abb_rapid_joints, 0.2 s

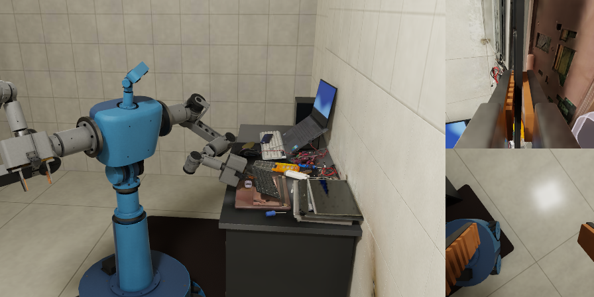R joints -102 0 112 -71 131 29, 263 -492 321, 38 -1 -93, -2 -100 0, 68. L joints 31 59 -112 11 122 -23, 434 400 87, 66 65 -38, -27 -27 -93, 5. Base. Head 36 52. Camera 1409 -946 834, -62 71 -34, 76 66 0
T_ROB_R: MoveAbsJ [-102.3,0.5,111.5,-71.4,130.8,28.5], vmax, fine, tool0;
T_ROB_R: g_MoveTo 68.0;
T_ROB_L: MoveAbsJ [30.6,59.0,-112.4,10.8,122.2,-22.6], vmax, fine, tool0;
T_ROB_L: g_MoveTo 4.5;
Set_base [0.0,0.0,0.0];
Set_head [35.6,51.5];

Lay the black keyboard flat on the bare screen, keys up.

T_ROB_L: MoveAbsJ [28.4,58.5,-113.3,8.8,122.5,-22.2], vmax, fine, tool0;
T_ROB_L: g_MoveTo 0.0;
Set_head [35.4,51.5];
